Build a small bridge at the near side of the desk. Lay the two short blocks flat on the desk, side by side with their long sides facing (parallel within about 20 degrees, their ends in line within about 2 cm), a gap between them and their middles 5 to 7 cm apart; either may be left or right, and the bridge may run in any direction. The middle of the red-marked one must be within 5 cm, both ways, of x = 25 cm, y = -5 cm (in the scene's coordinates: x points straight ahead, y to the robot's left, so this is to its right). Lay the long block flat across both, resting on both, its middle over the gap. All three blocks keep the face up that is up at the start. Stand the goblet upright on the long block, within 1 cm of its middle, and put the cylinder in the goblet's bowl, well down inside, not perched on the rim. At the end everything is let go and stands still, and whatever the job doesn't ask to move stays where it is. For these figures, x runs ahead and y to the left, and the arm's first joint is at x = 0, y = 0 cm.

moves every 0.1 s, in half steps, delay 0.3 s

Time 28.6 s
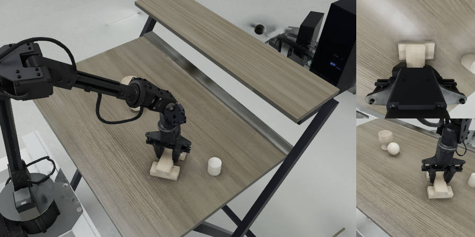C546 R495659375501600498405502530029

R500500500501502502514
R500500500499500503513
R500502500499500503511
R498502501
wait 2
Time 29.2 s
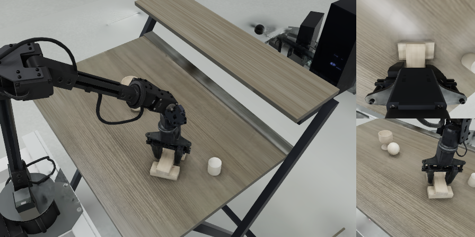C546 R495659375501600498405501531040

hold
R499474509501500497500
R498450513501498496500
R485442539501498497515
R475440563503498495515
R465458577501496497509
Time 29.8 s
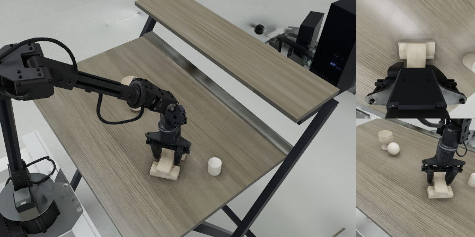C546 R495657375499600498405500531040

R463470578
R463478573498496501500
R475486551
R475486551
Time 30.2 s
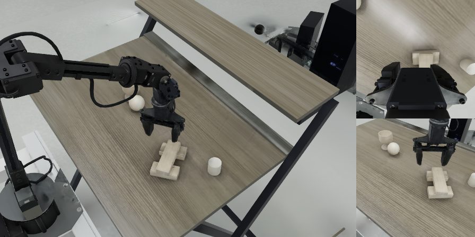C546 R491648387501600499405501532054

R469488559
R463484571
R470490550499494503500
R470494550
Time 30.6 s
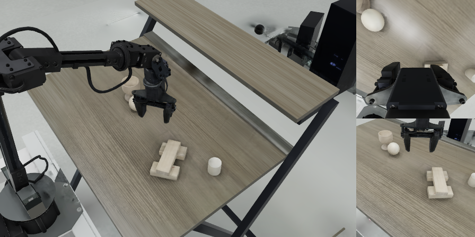C546 R486644397501600499406502533054

R467494559
R461492572
R468496551
R468500551
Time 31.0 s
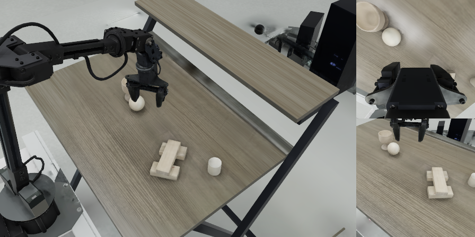C546 R482642408501600499405501532054

R467500559
R465502564
R468504551
R475508540
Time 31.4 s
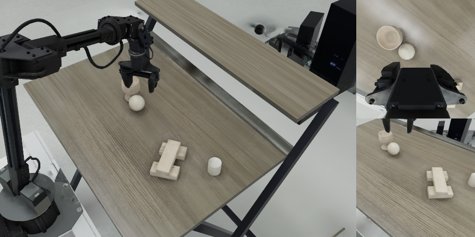C546 R478641417501600500405501532054

R479510532
R480512528
R480512523
R484508520
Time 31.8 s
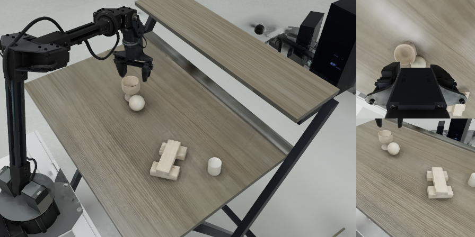C546 R474642427501600500405501531054

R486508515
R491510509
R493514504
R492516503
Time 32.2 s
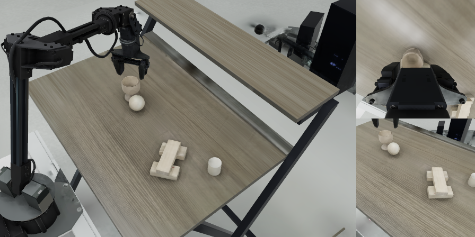C546 R471644431501600500405501530054

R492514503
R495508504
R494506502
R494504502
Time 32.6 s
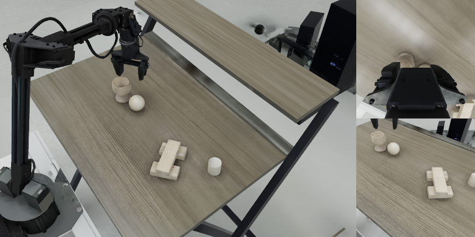C546 R471645432500600499405500530054

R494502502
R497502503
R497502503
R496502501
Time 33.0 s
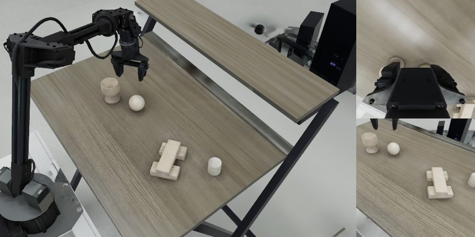C546 R471646432500600499405500530054

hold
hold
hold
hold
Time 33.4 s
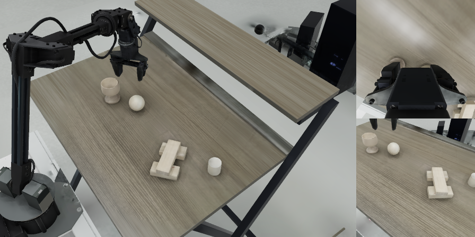C546 R470646432500600499405500530054

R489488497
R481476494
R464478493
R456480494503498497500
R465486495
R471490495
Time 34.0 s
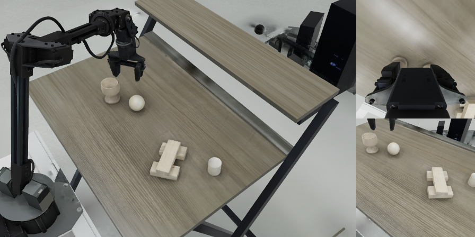C546 R467645432500600499405500531054

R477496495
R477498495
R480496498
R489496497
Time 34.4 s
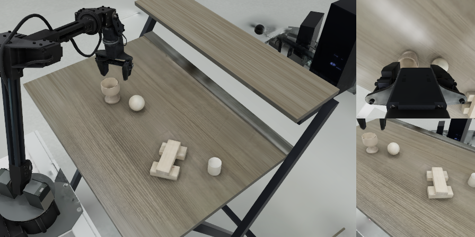C546 R460644430500600498405500531054

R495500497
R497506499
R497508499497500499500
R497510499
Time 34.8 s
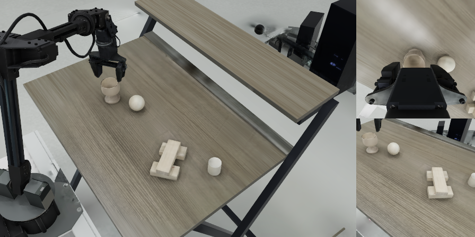C546 R457645430500600498405500530054

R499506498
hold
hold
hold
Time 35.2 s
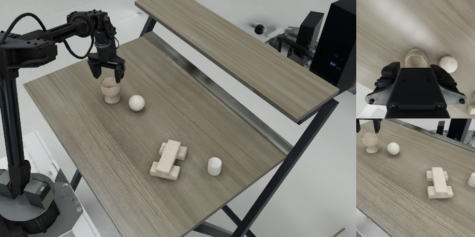C546 R456646430500600498405500531054

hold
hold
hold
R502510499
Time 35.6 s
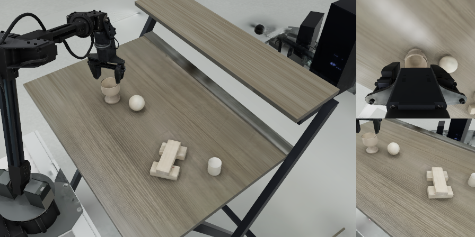C546 R456646430500600498405501530054

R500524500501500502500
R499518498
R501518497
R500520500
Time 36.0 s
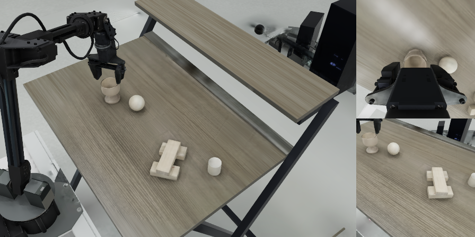C546 R457647430501600499405501530054

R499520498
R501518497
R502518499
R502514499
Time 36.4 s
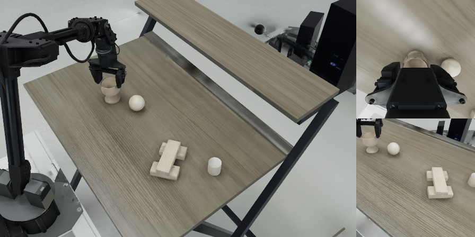C546 R456651430501600499405501530054

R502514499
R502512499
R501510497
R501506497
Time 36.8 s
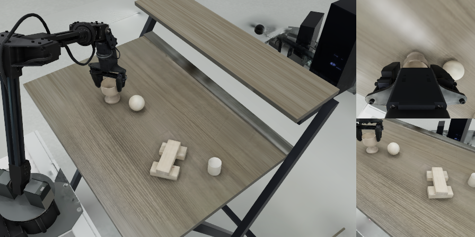C546 R456653430501600499405501530054

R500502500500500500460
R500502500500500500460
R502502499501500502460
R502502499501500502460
